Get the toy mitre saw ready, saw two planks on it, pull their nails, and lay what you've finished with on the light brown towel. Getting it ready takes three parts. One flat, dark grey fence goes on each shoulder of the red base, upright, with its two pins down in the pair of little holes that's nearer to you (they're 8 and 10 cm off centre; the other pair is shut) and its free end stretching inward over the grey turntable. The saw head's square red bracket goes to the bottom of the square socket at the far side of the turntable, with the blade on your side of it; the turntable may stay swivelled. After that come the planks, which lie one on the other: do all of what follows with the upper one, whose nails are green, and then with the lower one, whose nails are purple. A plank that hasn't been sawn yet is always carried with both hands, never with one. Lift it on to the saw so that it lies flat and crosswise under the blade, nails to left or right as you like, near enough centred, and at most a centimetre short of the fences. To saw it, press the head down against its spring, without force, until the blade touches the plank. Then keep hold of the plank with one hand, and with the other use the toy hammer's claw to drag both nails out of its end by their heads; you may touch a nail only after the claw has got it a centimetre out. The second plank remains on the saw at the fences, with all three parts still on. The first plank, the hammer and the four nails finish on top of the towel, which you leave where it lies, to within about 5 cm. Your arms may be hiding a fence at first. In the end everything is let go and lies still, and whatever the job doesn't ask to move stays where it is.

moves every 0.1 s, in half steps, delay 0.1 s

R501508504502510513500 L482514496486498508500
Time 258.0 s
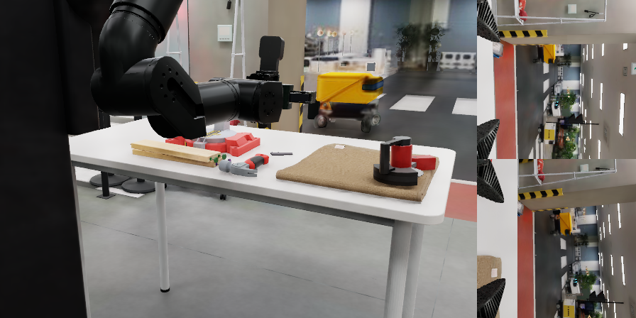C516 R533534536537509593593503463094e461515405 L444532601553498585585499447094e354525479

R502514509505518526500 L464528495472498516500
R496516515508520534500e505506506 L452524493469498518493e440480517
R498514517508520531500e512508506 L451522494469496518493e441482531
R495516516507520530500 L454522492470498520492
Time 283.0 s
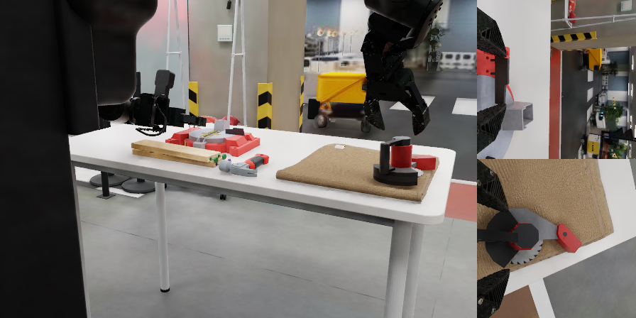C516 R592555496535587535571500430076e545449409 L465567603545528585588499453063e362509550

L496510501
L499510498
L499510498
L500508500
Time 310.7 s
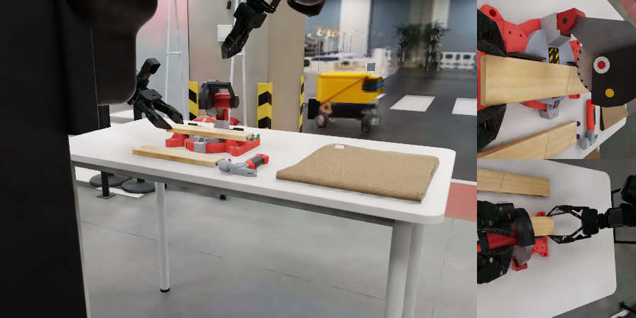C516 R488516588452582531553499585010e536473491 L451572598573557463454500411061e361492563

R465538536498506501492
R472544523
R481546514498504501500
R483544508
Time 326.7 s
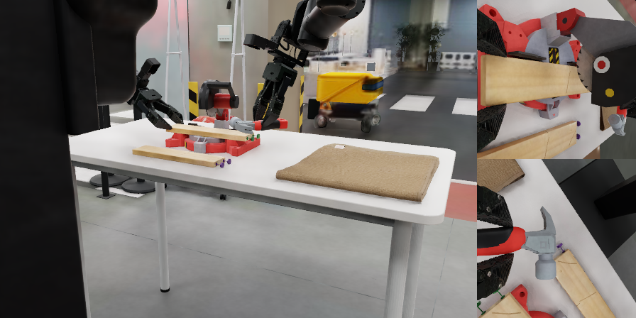C516 R514558541464592481459502591037e547473474 L451572598573557463454500411061e361492563

R530496547500540500490
R530500547499540498490
R530500550499540498490
R525500551500538500490e493512508
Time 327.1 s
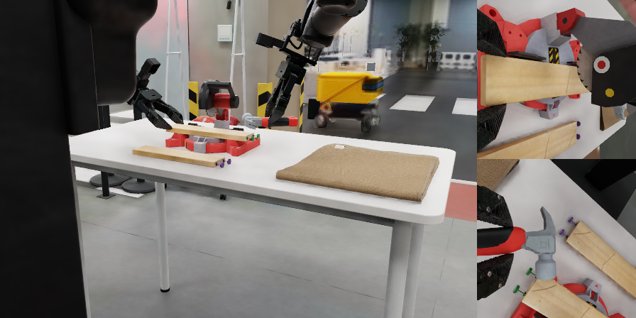C516 R520557550461592492487503599037e547473474 L451572598573557463454500411061e361492563

R528500551500538500490e492514509
R525506546500540500490
R525506546500540500490
R521512542497538500490
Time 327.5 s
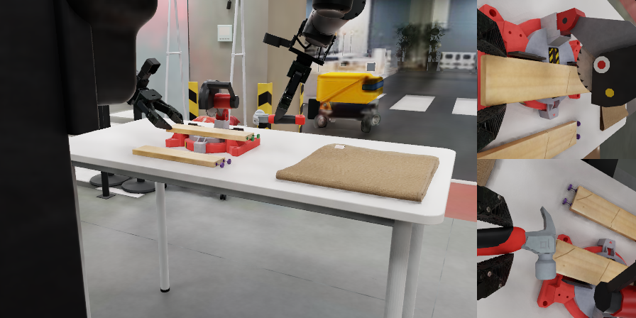C516 R526557560460592503515503599037e545474476 L451572598573557463454500411061e361492563

R520518540497538500490
R518526537498538501490
R520530533500540500490
R517534530499540498490
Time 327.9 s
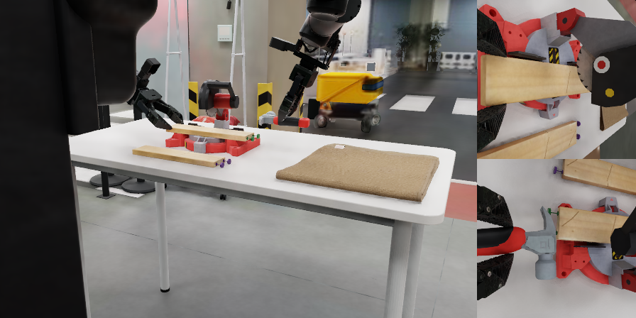C516 R531561568462592513542504591037e544476478 L451572598573557463454500411061e361492563

R512536526497536500490
R504524515498522501490
R504524512498520501490
R506524515500522500490
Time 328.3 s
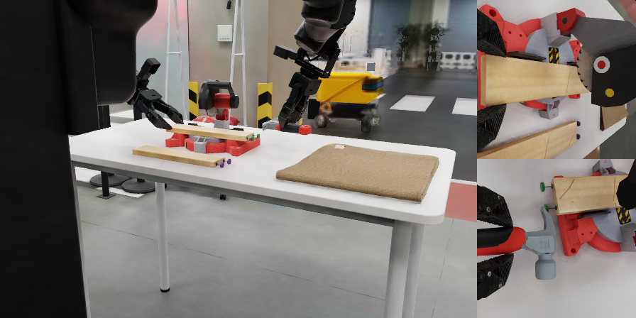C516 R534566573466592520561505579037e542479480 L451572598573557463454500411061e361492563

R502526513500520500490
R500516507500512500490
R493512500
R487510500500502500490
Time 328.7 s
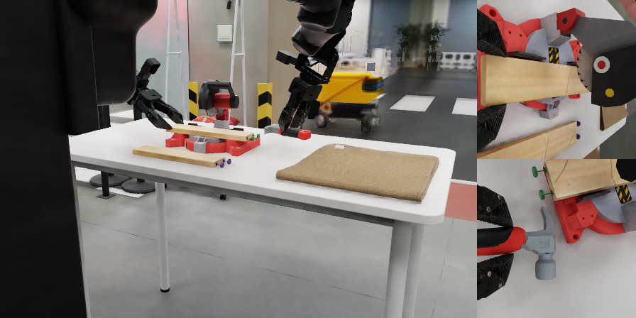C516 R535570575469592524569505572037e540481481 L451572598573557463454500411061e361492563

R483512498498502501490
R485510496
R483510498499502498490
R486510498e496514495
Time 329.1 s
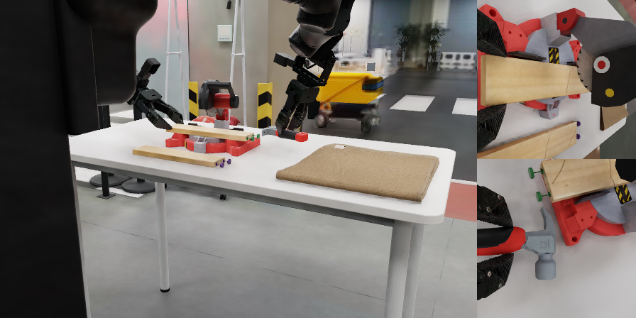C516 R533571574469592524570506571037e540482481 L451572598573557463454500411061e361492563

R492506499e496514495
R493504500
R496502501
R497502500
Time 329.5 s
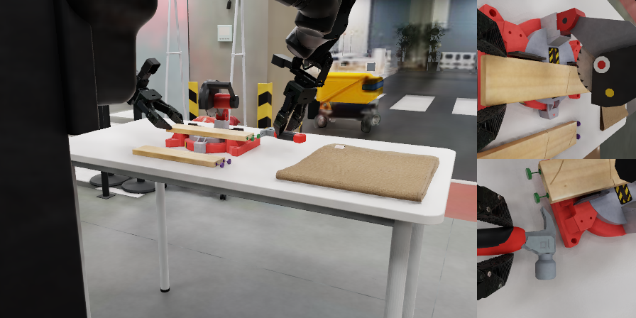C516 R532572574469592524571505571037e539483481 L451572598573557463454500411061e361492563

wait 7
R496500498
R492498496
R491496494501500502490
R495496494
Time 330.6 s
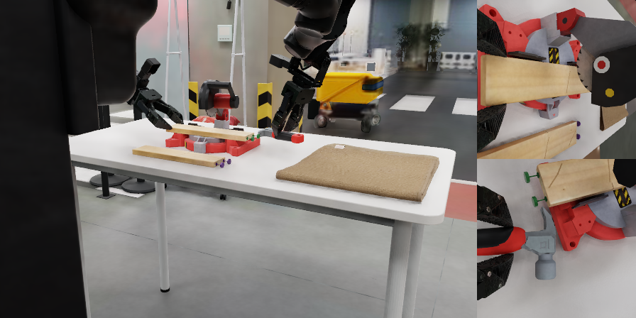C516 R530572574469592523570506571037e539483480 L451572598573557463454500411061e361492563

R497498492
R496500491
R496500488
R498500487
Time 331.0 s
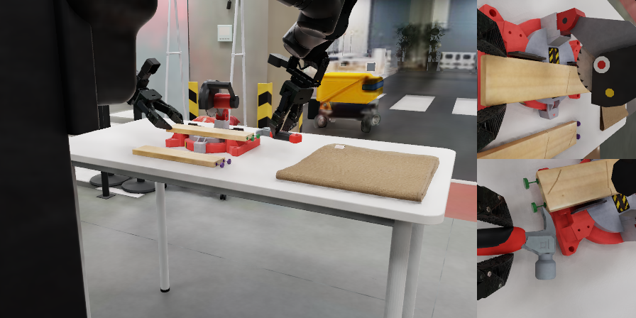C516 R528572572469592524570506571037e540483479 L451572598573557463454500411061e361492563

R500502490
R501504494
R499506496
R499506496
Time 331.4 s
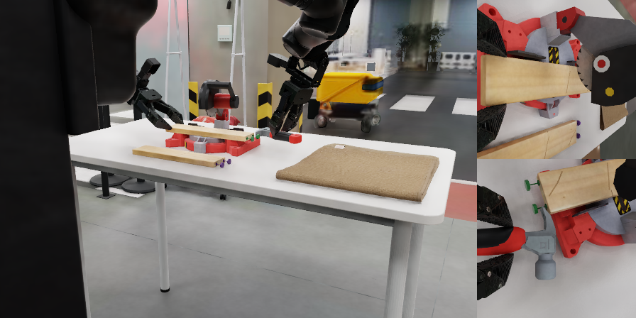C516 R528572571469592524570505571037e541484477 L451572597573557462454500411061e361492563

R499506496
R499506496
R499504496
R501500494
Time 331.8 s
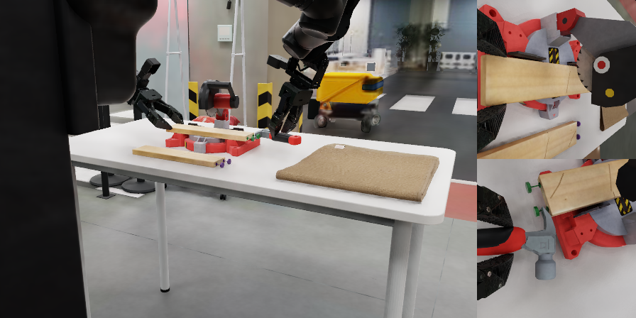C516 R528572571469592524571506571037e541484477 L451572598573557463454500411061e361492563

R501498494
hold
hold
R504500502
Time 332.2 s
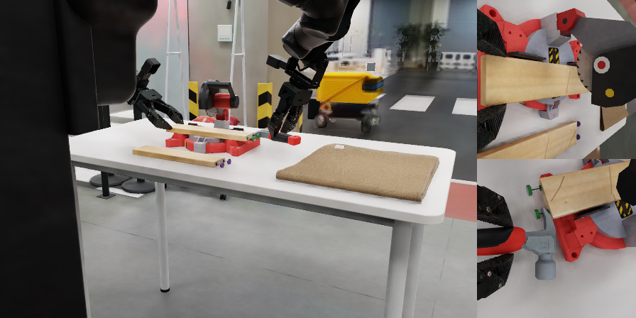C516 R527572570468592524570506571037e541484476 L451572598573557463454500411061e361492563

R504500502
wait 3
R500500497
R498500494
R497500490
R496500488
R503500488
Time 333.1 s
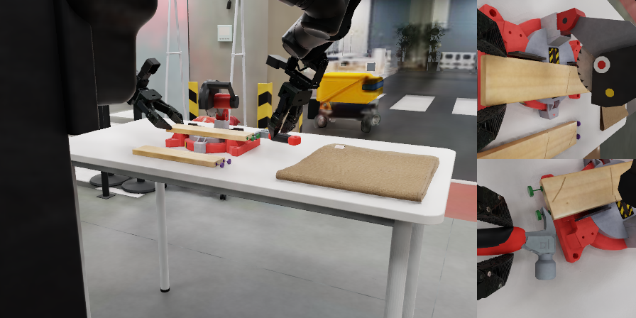C516 R527572569469592524570506571037e542484475 L451572598573557463454500411061e361492563

R512500489
R519502488
R520502487
R522502489
